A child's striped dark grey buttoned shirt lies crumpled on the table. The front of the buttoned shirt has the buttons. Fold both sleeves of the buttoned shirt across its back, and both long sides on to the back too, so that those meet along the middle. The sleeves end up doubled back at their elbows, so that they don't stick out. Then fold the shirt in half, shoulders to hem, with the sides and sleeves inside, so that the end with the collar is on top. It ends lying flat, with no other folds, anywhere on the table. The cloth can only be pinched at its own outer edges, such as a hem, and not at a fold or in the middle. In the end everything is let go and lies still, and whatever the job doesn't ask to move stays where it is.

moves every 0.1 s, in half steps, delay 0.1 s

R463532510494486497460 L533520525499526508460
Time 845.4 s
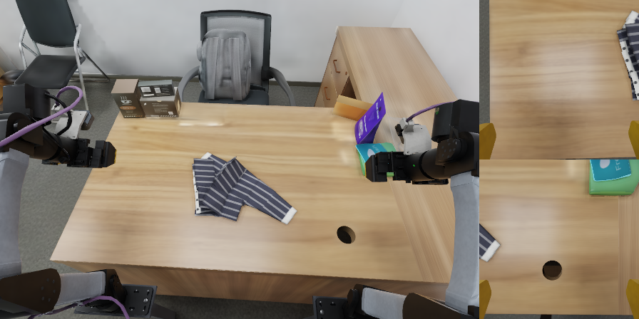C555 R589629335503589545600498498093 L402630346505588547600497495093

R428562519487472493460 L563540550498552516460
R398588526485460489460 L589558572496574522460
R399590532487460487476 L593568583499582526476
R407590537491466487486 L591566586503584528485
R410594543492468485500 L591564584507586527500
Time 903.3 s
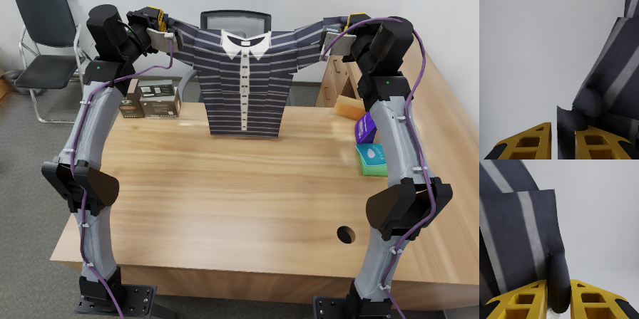C555 R567581422489490599499400490012 L445581428539494592500600507011

R498504502
R498504502
hold
hold
hold
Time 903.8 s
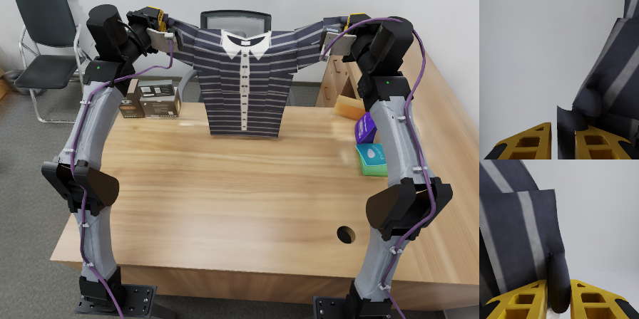C555 R567581422489490599499400490012 L445581428539494592500600507011

hold
hold
hold
hold
hold
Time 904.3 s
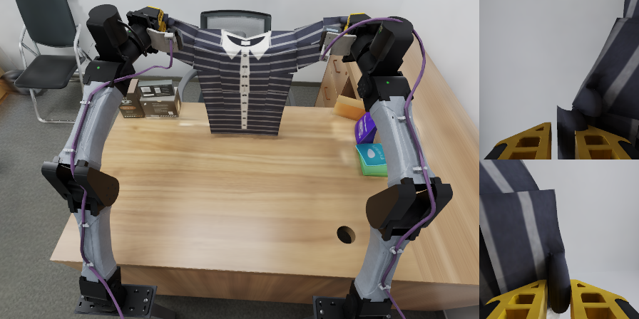C555 R567581422489490599499400490012 L445581428539494592500600507011

hold
hold
hold
hold
hold
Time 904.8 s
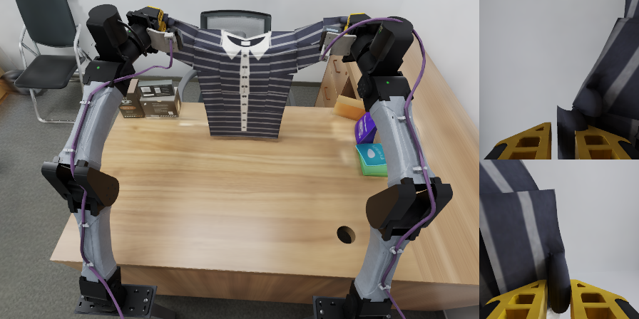C555 R567581422489490599499400490012 L445580428539493592500600507011

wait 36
R501504492 L499504492
R500506484 L499508486
R499506472 L500512476
R499478450 L499516472
R499442430514500501490 L501520472
R500418420520500502490 L501522474
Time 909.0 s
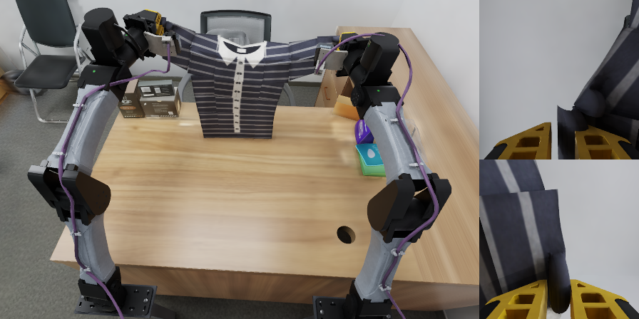C555 R567596423489501599499400501012 L444581422539494592500600506011

R500416422522500502490 L504522476
R499432428518500502490 L502524476
R500448436514500501490 L503524474
R498458438512500501490 L501524474
R498458436512500501490 L501526472
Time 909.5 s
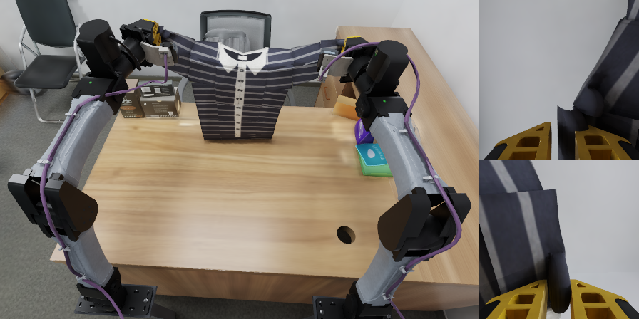C555 R568593414489497599499400497012 L443583415539494592500600507011

R496456434514500501490 L503528472
R495452430514500501490 L505532469
R495454428516500500490 L505534469
R493456428514500501490 L505536467
R493460430514500501490 L505536467
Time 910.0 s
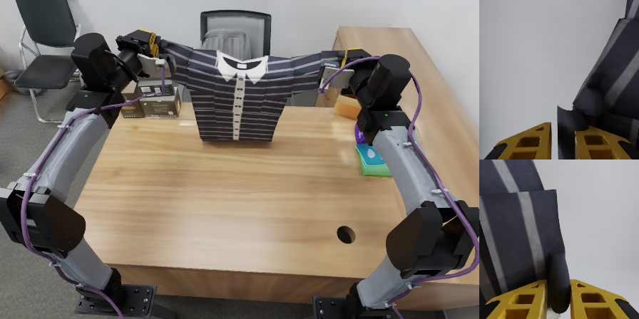C555 R568597406489497599499400497012 L442586407539493592500600508011

R493460432514500501490 L505536469
R495464432514500501490 L505538469
R497458446514502501490 L506532481
R496452458514502501490 L506528495
R495448470514502501490 L505524508
